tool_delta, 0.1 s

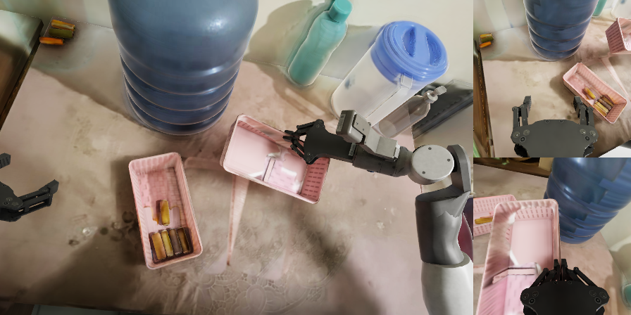R 220 536 302, -80 46 39, 27 -32 91, 3. L -206 461 155, 36 58 73, 90 0 -44, 72. Camera 706, 19 89 41, 98 -21 0

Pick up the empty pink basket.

R568463550511518473497
